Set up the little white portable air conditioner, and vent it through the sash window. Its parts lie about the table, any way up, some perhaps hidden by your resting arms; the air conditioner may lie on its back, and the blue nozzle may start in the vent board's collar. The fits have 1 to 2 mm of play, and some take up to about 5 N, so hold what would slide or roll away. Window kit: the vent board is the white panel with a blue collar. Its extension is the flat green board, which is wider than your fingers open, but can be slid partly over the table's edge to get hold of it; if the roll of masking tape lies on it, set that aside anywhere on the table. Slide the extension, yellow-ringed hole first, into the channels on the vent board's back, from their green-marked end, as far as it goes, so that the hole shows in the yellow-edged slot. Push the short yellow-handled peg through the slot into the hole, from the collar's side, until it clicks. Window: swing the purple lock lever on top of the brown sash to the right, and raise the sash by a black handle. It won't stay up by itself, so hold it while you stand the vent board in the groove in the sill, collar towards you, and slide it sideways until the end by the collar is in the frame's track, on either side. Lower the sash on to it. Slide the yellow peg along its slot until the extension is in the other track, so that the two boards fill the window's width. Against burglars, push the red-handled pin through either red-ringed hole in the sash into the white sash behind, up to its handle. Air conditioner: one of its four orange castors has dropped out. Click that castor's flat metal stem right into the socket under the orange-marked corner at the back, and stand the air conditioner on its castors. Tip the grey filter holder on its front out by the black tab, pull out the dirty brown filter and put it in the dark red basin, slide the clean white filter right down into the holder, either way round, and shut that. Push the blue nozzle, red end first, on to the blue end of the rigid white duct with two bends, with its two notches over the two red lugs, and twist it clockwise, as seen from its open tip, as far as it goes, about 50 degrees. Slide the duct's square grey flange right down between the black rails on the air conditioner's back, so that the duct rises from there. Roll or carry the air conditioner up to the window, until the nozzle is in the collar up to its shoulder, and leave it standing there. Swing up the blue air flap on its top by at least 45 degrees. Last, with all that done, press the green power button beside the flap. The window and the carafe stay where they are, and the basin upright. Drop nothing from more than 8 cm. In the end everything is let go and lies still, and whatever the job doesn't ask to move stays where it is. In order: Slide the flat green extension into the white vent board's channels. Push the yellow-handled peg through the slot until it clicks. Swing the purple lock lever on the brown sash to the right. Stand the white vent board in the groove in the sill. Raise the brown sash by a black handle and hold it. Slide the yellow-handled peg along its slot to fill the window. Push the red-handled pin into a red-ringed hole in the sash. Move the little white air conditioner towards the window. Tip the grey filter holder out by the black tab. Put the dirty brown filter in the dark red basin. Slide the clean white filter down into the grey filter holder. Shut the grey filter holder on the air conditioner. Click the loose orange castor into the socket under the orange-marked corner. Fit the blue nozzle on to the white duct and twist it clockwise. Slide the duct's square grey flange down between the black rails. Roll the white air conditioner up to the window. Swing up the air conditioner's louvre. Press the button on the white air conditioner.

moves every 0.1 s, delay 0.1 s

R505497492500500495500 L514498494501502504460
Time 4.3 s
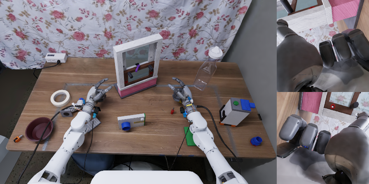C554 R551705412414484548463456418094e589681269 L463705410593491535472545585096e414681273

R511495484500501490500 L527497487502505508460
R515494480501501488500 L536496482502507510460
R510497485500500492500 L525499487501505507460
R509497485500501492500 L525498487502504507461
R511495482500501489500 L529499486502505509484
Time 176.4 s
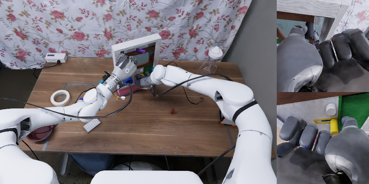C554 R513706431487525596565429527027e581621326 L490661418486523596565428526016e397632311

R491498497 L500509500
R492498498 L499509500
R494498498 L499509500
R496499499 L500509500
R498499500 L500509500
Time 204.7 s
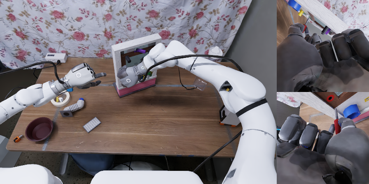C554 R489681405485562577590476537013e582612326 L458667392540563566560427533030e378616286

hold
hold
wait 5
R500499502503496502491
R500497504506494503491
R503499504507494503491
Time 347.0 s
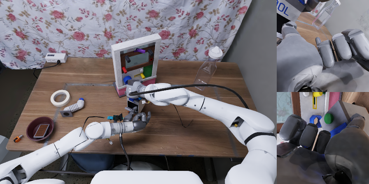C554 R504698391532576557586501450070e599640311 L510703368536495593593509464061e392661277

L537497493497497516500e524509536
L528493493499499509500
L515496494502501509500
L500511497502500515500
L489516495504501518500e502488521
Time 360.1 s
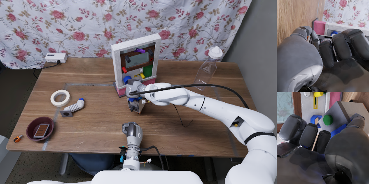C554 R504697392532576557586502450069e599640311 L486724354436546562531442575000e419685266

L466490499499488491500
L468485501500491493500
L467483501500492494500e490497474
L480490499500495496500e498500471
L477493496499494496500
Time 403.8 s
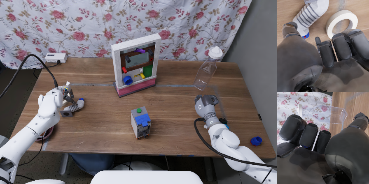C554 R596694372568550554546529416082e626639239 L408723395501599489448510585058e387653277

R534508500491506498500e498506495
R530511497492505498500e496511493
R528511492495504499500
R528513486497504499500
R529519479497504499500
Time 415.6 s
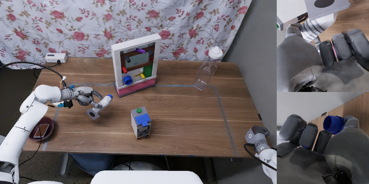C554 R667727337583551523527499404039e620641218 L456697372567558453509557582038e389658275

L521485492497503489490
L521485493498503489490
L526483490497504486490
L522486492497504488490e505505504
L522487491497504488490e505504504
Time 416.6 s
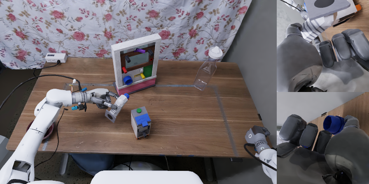C554 R667727337583551523527499404039e620641218 L479682362576520438544555571038e397667277

L513493495498502493490
L510494496498501495490e501500501
L510492496498501494490e500499501
L511495495498502495490
L509496496499502496490
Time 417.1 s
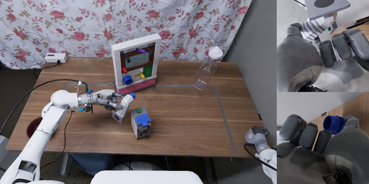C554 R667727337583551523527499404039e620641218 L486678359575507434554551567038e400669278

L508495497499502496490
L507495497499501496490
L506495498499501496490
L506496498499501497490
L506496497499501497490e499498501
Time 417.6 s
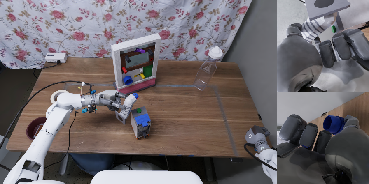C554 R667727337583551523527499404039e620641218 L489676357574501432559549565038e402671279

L503497498e497497501
hold
hold
hold
hold
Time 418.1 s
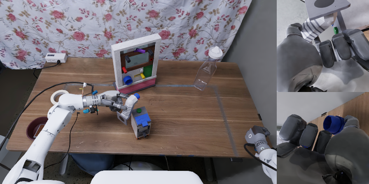C554 R667727337583551523527499404039e620640218 L491675357573499432560548564038e402671279

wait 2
R487495497501499508490
R473490495502497515490
R480489497502497510490
R481489496502497510490
R472488494502497516490
R480490495501497511490
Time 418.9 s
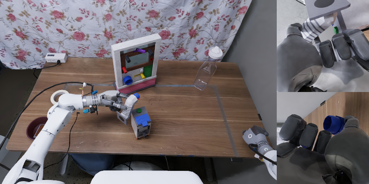C554 R655724335569567528530508405039e619638213 L490675357573499432560548564038e402670279

R482489496502497510490
R473488495502497515490
R480491496501498511490
R481490496502497510490
R473489494502496515490
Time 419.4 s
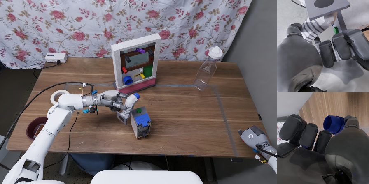C554 R644719333551579533532518407039e618635209 L490675357573499432560548564038e402670279

R481491495502497511490
R482490496502498510490
R473489495502497515490
R480492496501497511490
R482492495501498510490
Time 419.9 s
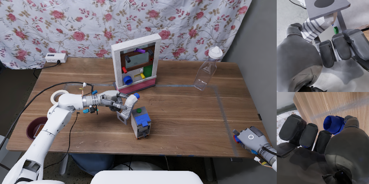C554 R631714331529588538532529410039e617634206 L490675357573499432560548564038e402670279

R475490494502497515490
R481493496502498511490
R483493497501498509490
R473490497501497513490
R477492497501497510490
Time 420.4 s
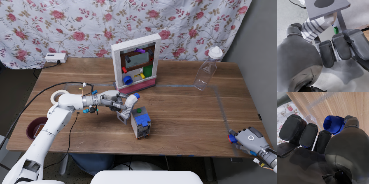C554 R619709330509590542529538412039e616633205 L490675357573499432560548564038e402670279

R479493501501497507490
R471491504501497508490
R467489505501496507490
R466489507501496506490
R465488509501496506490
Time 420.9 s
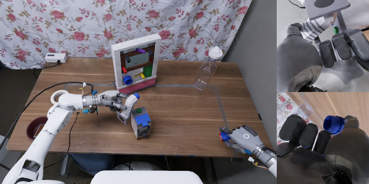C554 R607704331494590543527543414039e616634205 L490675357573499432560548564038e402670279

R463487510501496505490
R475492507501497503490
R475491507501497503490
R471490508500497504490
R464486510501496505490
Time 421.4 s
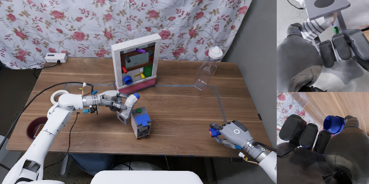C554 R593699334485589544528546416039e617635207 L490675357573499432560548564038e402670279

R476491507501497503490
R476492507501497504490
R471490508501497505490e500509506
R464487510501496505490e501510508
R475490507501497503490
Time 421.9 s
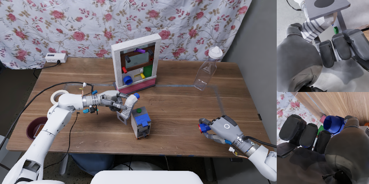C554 R579694338476587543528549418039e618637210 L490675357573499432560548564038e402670279

R476491508501497503490
R471490511501496505490
R464487512502494506490
R477492508501496503490
R478492511501495504490
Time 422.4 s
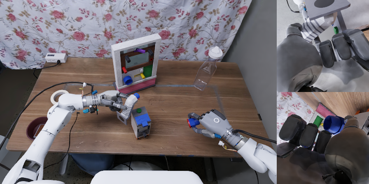C554 R566689342467584543530552420039e620639216 L490675357573499432560548564038e402670279

R474490516502493505490
R469488520502491506490
R481493513501494503490
R482494514502493503490
R476492518502491505490
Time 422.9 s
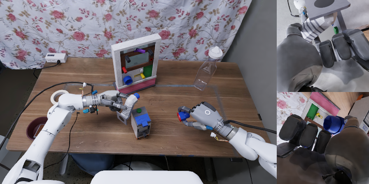C554 R554684348456580541534557425039e624639229 L490675357573499432560548564038e402670279

R471491522502489506490
R482495515501493503490e502507531
R483497515501493502490e499513529
R476490520502491506490
R472485525503489506490
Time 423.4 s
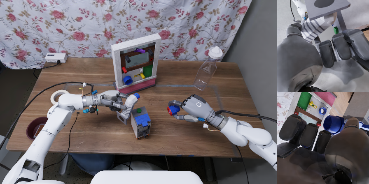C554 R543681356443574534539561431039e626640246 L490675357573499432560548564038e402670279

R483491518503493503490e492523528
R481489519503493504490e486536526
R475486522503492507490
R471483526503490507490
R481487519502493505490
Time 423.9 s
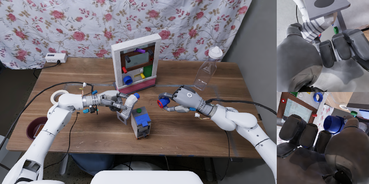C554 R531677364432568527543567440039e621651263 L490675357573499432560548564038e402670279

R481488519503493504490
R476489521503492505490
R471486524502490507490
R480488518502493505490
R483490515502495504490
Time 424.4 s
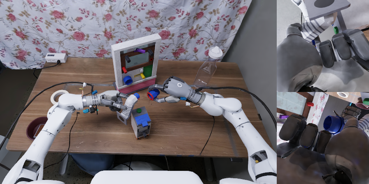C554 R520672372423561518545573449039e610659282 L490675357573499432560548564038e402670279

R483492511501495504490
R482493510500495504490
R485494509501496503490
R490496506501497501490
R492497501e501493506
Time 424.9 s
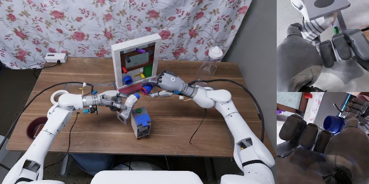C554 R512669376418556513545576453038e603660293 L490675357573499432560548564038e402670279

R494499498e506494500
R495502495
R495501494
R495501494
R495502495
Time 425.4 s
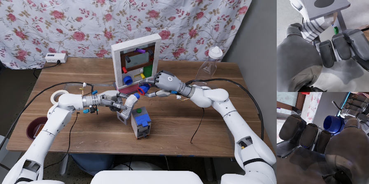C554 R509668375418556512545577454038e603658293 L490675357573499432560548564038e402670279

R497502497
hold
hold
R502500502
R502500502
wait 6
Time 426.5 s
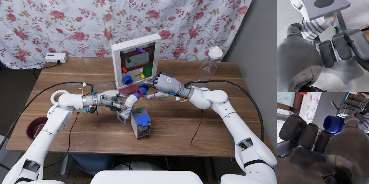C554 R508669374418556512546576454038e604659292 L490675357573499432560548564038e402670279

R499500498499501502490
R499501496498502503490
R498504494497502503490
R497505493497502503490
R498504495498502502490
R499502496
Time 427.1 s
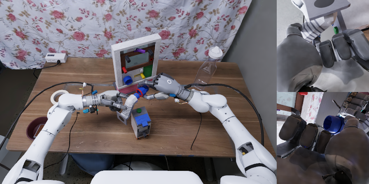C554 R507669373416553513540577450038e604661289 L490675357573499432560548564038e402670279

R499501498
R499500498
R499500498
R499501498
hold
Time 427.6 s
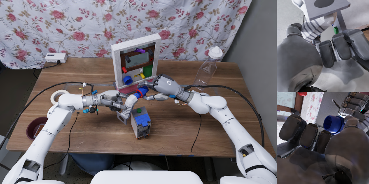C554 R507669372416552514539577449038e605662287 L490675357573499432560548564038e402670279

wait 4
R500499499499501501490
R500499499498502502490
R501500499498502502490
hold
hold
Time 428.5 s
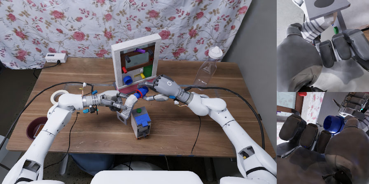C554 R507669372415551514537576447038e605662286 L490675357573499432560548564038e402670279

hold
hold
hold
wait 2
R500500500501500500490
R500500500503500499490
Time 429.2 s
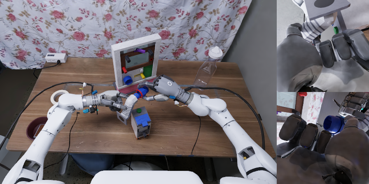C554 R507669372415551514537576447038e605662286 L490675357573499432560548564038e402670279

R500500501504500499490
R499499501504499499490
R499499501503499499490
R500498501504500499490
R500499500504500499490
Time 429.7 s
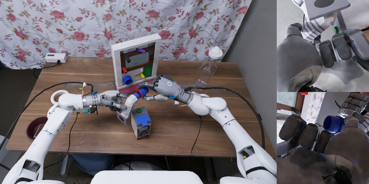C554 R508670372416552517539578452038e605662286 L490675357573499432560548564038e402670279

R499498500504500499490
R499499500504500499490
R500498501504500499490
hold
hold
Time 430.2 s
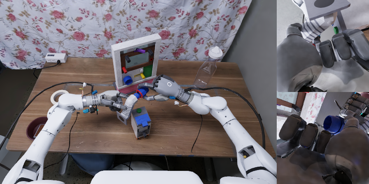C554 R508669372417553520540580456038e605662286 L490675357573499432560548564038e402670279

hold
hold
R497499498
R495499495
R495501494
R496502494
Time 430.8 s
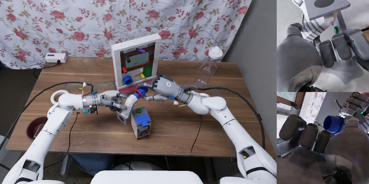C554 R506668371417552521540581457038e605662286 L490675357573499432560548564038e402670279

R496502495
R496501494
R495501493
R495500493
R496500494
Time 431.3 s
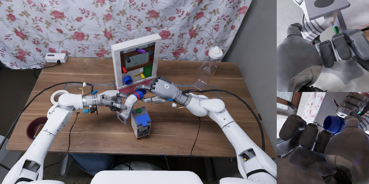C554 R504669369418553521541581457038e605663284 L490675357573499432560548564038e402670279

R495500492
R494500491
R500500500500500500490
R500500500
hold
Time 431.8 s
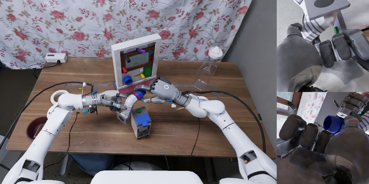C554 R504669369418553522540581457038e606664282 L490675357573499432560548564038e402670279

hold
R501500500
R502500502
R502500502
hold
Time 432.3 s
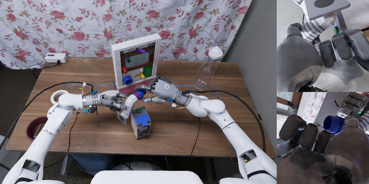C554 R505669370418553522540581457038e606663283 L490675357573499432560548564038e402670279

hold
hold
R499500499498500501490
R499500499497499503490
R499500499496499504490
R499499500495498504490
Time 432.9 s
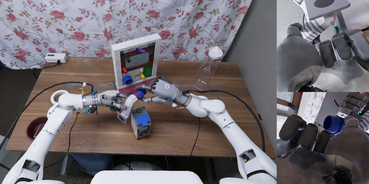C554 R505669370417552520539580455038e605663284 L490675357573499432560548564038e402670279

R499499500497499502490
hold
hold
hold
R498499497
R496499495
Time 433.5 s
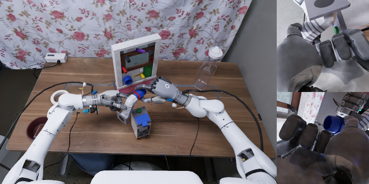C554 R504669369415550518538580453038e605664284 L490675357573499432560548564038e402670279

R496499495
R496499495
R495499494
R496499493
R500500500500500500490
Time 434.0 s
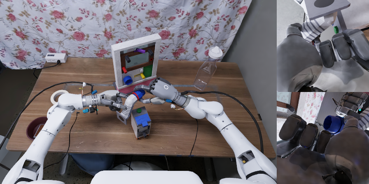C554 R503670369416550519537580452038e605664283 L490675357573499432560548564038e402670279

R500500500
hold
hold
R500501499
R501501500
hold
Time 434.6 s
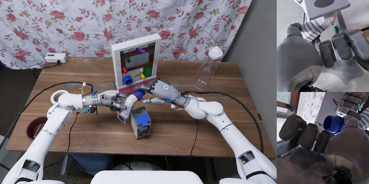C554 R503670368416550519537580452038e605665283 L490675357573499432560548564038e402670279

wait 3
R498501499
R497501497
R496501496
R500500500
hold
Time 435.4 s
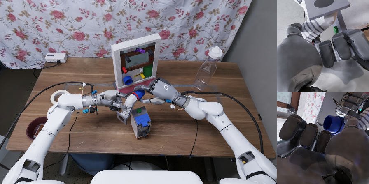C554 R503670369416550519537580452038e605665282 L490675357573499432560548564038e402670279

hold
hold
R501501502
R503501503
R502500503
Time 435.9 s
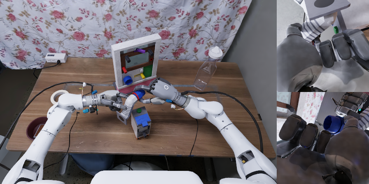C554 R503670369415550518537580452038e605665283 L490675357573499432560548564038e402670279

R502500503
R501500502
R501500502
R501501502
R501501502
R501500502
R501500502
R501500502
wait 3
R501500501498501498490
R501499500497501497490
R501499499496500496490
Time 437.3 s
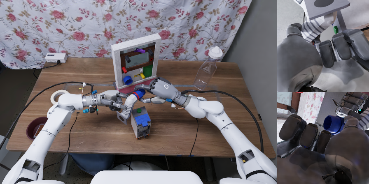C554 R504670369416552518538578450038e605664283 L490675357573499432560548564038e402670279

R500499498496499496490
R499499497496499496490
R498498496496499496490
R499498496496499496490
R499498496496499496490
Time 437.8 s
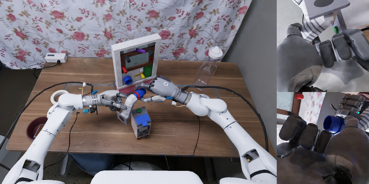C554 R504670370420559514543571444038e608661283 L490675357573499432560548564038e402670279

R498498496498499498490
R498498496
R498499496
R498499496
R498499496
R498499497
R498499497
R499499498
R499499498
R497499496
R495499494
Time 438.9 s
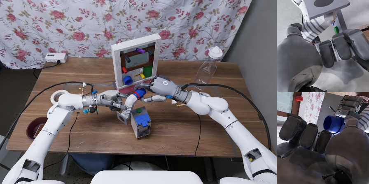C554 R504669369422561512545568442038e609660283 L490675357573499432560548564038e402670279

R493499492
R500500500500500500490
R500500500
L500501502
hold
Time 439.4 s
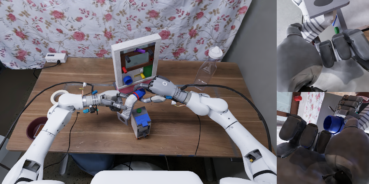C554 R504669369422562512545568442038e609660282 L491675356573499431561548564038e402670279

R500501502
R501501503
R501501502
hold
hold
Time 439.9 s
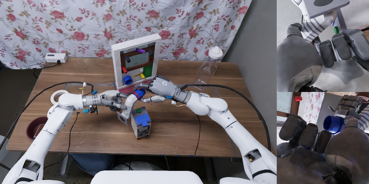C554 R504670369422561512545568442038e609660283 L491675357573499432560548564038e402670279

hold
hold
R500501502
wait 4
R500501501
R500502501
hold
hold
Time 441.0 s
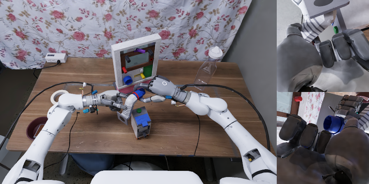C554 R504670369422561512545568442038e609660283 L490675357573499432560548564038e402670279

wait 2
R498501498
R497501497
R496501495
R500500500
R500500500
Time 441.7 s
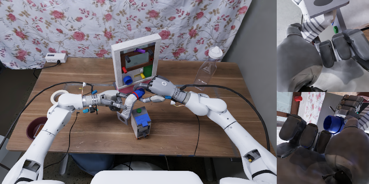C554 R503670369422561513544569442038e609660283 L490675357573499432560548564038e402670279

hold
hold
R501501501
R502501502
R502500502
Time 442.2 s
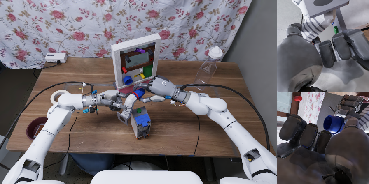C554 R503670369422561512545568443038e608660283 L490675357573499432560548564038e402670279

hold
hold
hold
R500500500501500502490
R500499500503500505490
R499499500503499506490
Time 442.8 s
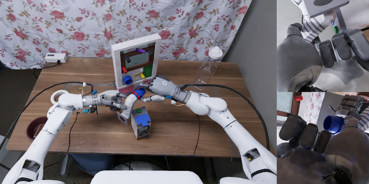C554 R504670370421560513544570444038e608661284 L490675357573499432560548564038e402670279

R499498501503499506490
R499497501503499506490
R499497501503499506490
R499497501502500504490
R499497500
